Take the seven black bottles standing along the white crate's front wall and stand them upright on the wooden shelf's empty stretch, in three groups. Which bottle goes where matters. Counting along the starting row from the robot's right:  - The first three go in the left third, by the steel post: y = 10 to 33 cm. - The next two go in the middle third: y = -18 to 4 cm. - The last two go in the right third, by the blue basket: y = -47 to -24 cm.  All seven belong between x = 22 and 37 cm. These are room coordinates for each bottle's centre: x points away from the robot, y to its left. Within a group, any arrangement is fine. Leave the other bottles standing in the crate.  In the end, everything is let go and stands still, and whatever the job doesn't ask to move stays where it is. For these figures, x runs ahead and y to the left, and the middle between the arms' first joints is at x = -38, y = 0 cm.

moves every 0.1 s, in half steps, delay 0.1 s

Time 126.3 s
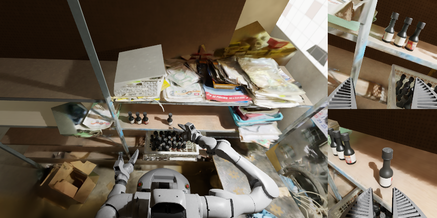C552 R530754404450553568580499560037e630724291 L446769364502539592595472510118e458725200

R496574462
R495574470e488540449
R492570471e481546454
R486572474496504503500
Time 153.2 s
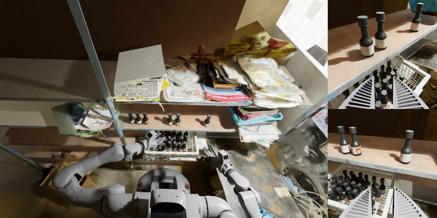C552 R585759369475548584596501528043e604735217 L505762391554558561573503432034e385699299

L471570498498478500500
L476574502498474500500e513586490
L488564500498476498500e517596489
L493578493494476499500
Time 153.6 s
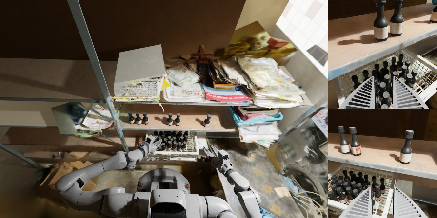C552 R585759369475548584596501528043e604735217 L498776392542558570585503447034e387711297

L493580497496474499500
L498568500498476498500
L504566499498474498500
L508566501498472498500e563610478
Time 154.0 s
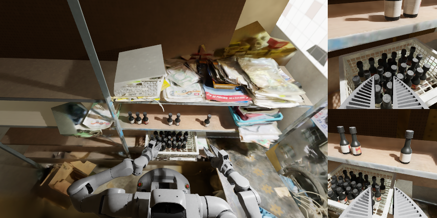C552 R585759369475548584596501528043e604735217 L497790392530559575592503460034e392727296

L512562498497476496500e566602468
L511546490496486499500
L508538489496488499500
L506534497500488500500
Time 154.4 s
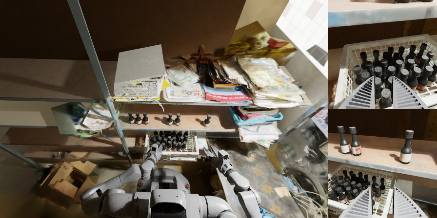C552 R585759369475548584596501528043e604735217 L498799392520559578596502474034e403744291

L508534497500488500500e549554462
L506528497498488500500e548552456
L510532486494492499500
L505522493498494498500
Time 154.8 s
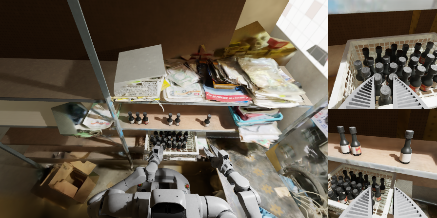C552 R585759369475548584596501528043e604735217 L499805391514559579598502481034e410752286

L502518498500494500500e531528465
L502516498e536530458
L506522489496496499500
L505520491496496501500
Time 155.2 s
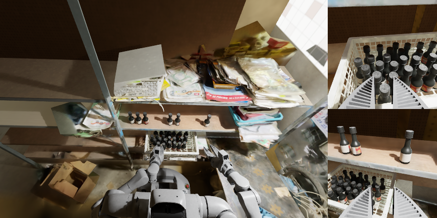C552 R585759369475548584596501528043e604735217 L500807391512559580599502484034e416757281

L502514498498496500500e532520471
L500508500e526516472
L503514491
L499508496
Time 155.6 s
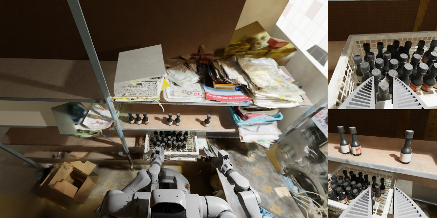C552 R585759369475548584596501528043e604735217 L500809391510559580599501486034e420759277

L498504500
hold
hold
hold
hold
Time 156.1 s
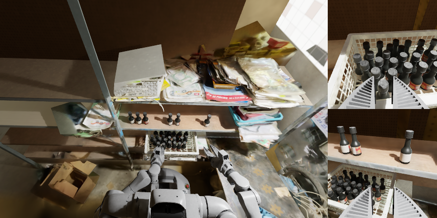C552 R585759369475548584596501528043e604735217 L500810390510560579599501486034e420760277

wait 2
L500518510
L503536520
L507538521e529514490
L505534519e532516483
L509534505
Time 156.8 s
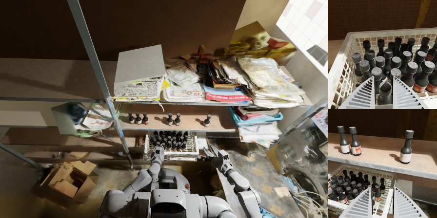C552 R585759369475548584596501528043e604735217 L500815395510559580599502486034e422761277

L505524505
L503510508
L505504505e520508487
L507500503500500500482e520508485
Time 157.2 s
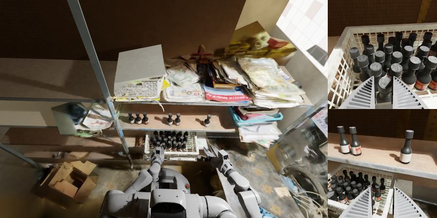C552 R585759369475548584596501528043e604735217 L500819396510560580599502487034e425762276

L507506493498500498482
L503504495500500498489
L503504495500500500490
L503504495500500500491
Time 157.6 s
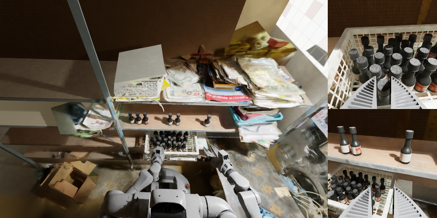C552 R585759369475548584596501528043e604735217 L500819396509560580599502487025e427763274

L502504498500500500491
L501488496
L501474496
L501438496500510498490
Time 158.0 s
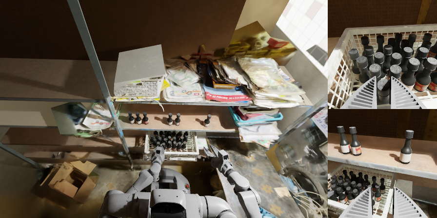C552 R585759369475548584596501528043e604735217 L500818396509560580599502487025e426763274

L502408498500518498490e477492495
L502388498502528500490e467484507
L509382493500536500490
L506382497502536502490
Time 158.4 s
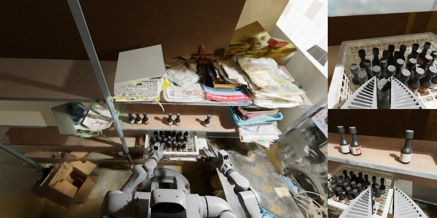C552 R585759369475548584596501528043e604735217 L500801395522561577596501473025e422760275

L504386501502534502490
L504432501502520502490e468476539
L503472504504506501490e479484521
L499492504
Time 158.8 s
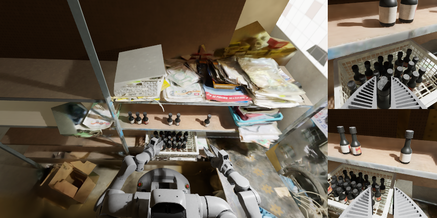C552 R585759369475548584596501528043e604735217 L501785394535561571590501456025e415756282

L501494504
L501494504
L499494504
L499494504
L498496502
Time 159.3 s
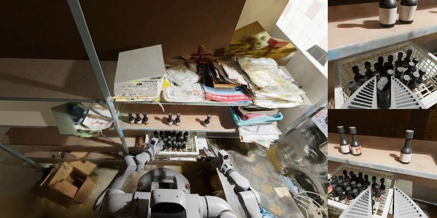C552 R585759369475548584596501528043e604735217 L501784395535560572590501456025e414756282

hold
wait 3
L522480501502510500490
L545460501504520497490
L571438501506526497490
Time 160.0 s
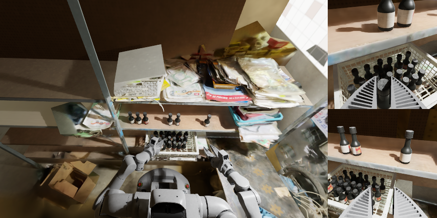C552 R585759369475548584596501528043e604735217 L504782395538559571588502452025e413755285

L579426502506528497490e483462588
L587418501505528495490e491458599
L569418516508522499490
L580420510504520499490
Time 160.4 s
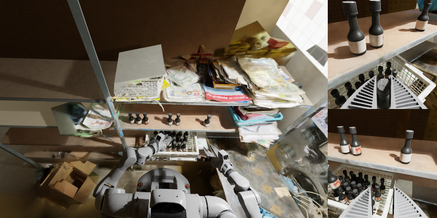C552 R585759369475548584596501528043e604735217 L520768395552556565577501437025e413749300

L586418505504518497490e542468601
L590412506504518497490e532448604
L579412516504516497490
L580410522504518497490
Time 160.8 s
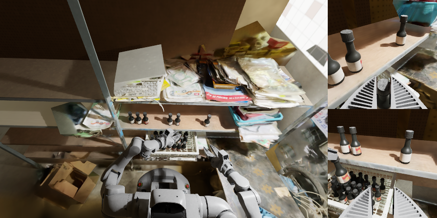C552 R585759369475548584596501528043e604735217 L539751396561554558568501427025e421740321

L584416518502522500490e527412595
L585422527502520500490e524400591
L580422544502514500490
L572446548502504500490
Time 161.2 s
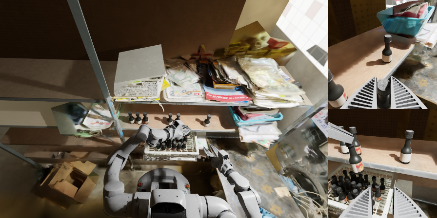C552 R585759369475548584596501528043e604735217 L554739399568554550558501419025e427728336

L567466544502496498490e541440544
L558480536500494498490e529444534
L546484550502484498490
L546498552502480500490
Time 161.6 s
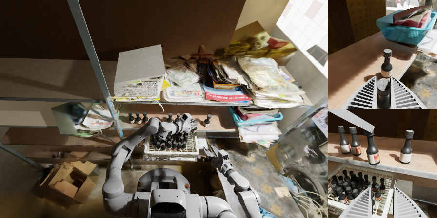C552 R585759369475548584596501528043e604735217 L566734408566553552561502421025e436717345

L551506541500482498490e556474520
L532500521500490498490e527470516
L518496526500490498490
L518506528498490500490
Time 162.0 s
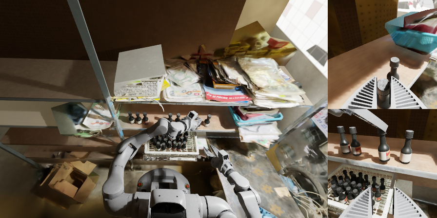C552 R585759369475548584596501528043e604735217 L573735416561552560569502428025e444713348

L522510525498492500490
L517506520500494500490
L514506514
L512506512500496500490
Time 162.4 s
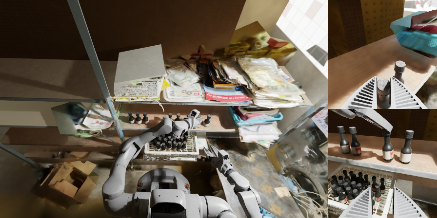C552 R585759369475548584596501528043e604735217 L576736421557553563573502432025e449712349

L511504508
L509504507500496500490
L507504509
L509504507
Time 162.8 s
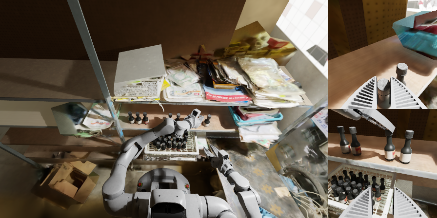C552 R585759369475548584596501528043e604735217 L577737423555553565575502434025e451712349

L507504503
L504506499
L504506497498500500519
L502506498498500500519
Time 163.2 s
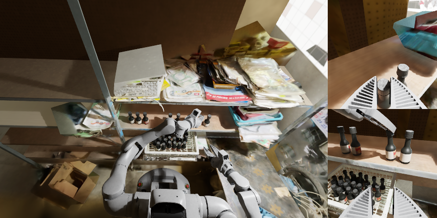C552 R585759369475548584596501528043e604735217 L578737424555553565575502434028e452711349

L502504498498500500515
L503504495
L503504495
L503504495
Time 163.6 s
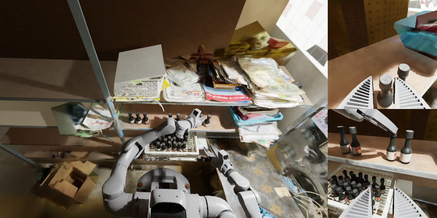C552 R585759369475548584596501528043e604735217 L578738424555553565576502435042e453711349

L502504498
hold
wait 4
L482498476500504500500
L462496453500508500500
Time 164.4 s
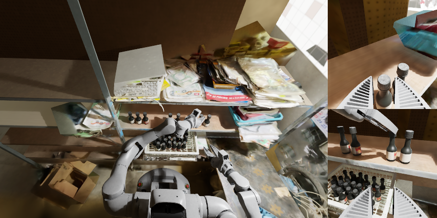C552 R585759369475548584596501528043e604735217 L577737422556553564574501433042e451712349

L465500469
L463502469502508500512
L459496460502514498512
L457500460502516500508
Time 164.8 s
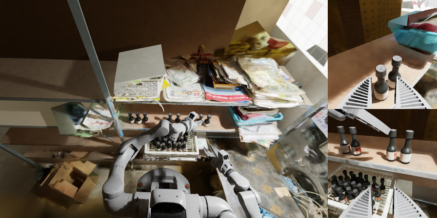C552 R585759369475548584596501528043e604735217 L572736415560552560570501429049e444715347

L466504473502512500500
L472502478502508500507
L475500480502506500506e454486493
L481500481502506500500e459482494
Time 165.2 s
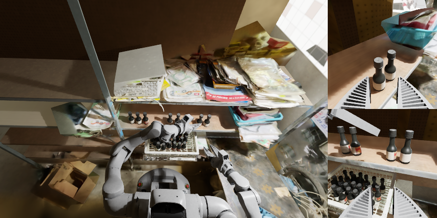C552 R585759369475548584596501528043e604735217 L566736408565551555564501423056e434716345

L481492493504504499500
L485494492502504500500
L487496494502504500500
L489500494
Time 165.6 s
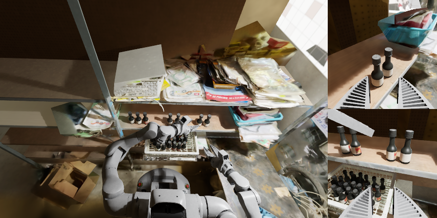C552 R585759369475548584596501528043e604735217 L564736405568551553561501421057e428714344

L489500496502502500500
L489498494502502500500
L489498496502502500500e479488495
L492500499e486488498
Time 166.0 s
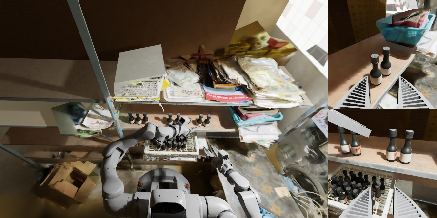C552 R585759369475548584596501528043e604735217 L562736403569550552559502419057e425714342

L494496503
L498496502
L500496502
L500496502
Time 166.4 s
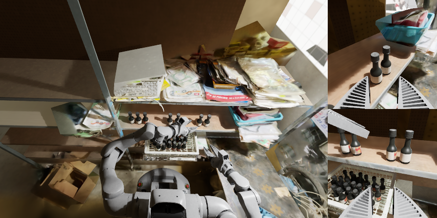C552 R585759369475548584596501528043e604735217 L561736403569550552559502419057e424713342

L498496502
L498496502
hold
hold
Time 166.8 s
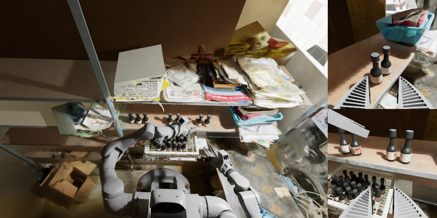C552 R585759369475548584596501528043e604735217 L561736403569550552559502419057e424713342

hold
hold
hold
hold
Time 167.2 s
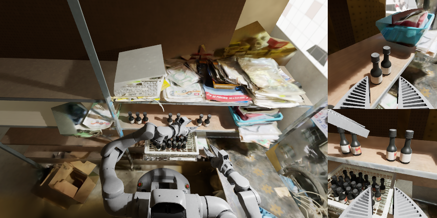C552 R585759369475548584596501528043e604735217 L561736403569550552559502419057e424713342

hold
hold
hold
hold
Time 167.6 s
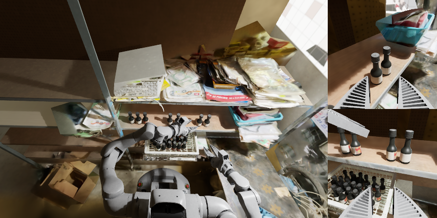C552 R585759369475548584596501528043e604735217 L561736403569550552559502419057e424713342

done
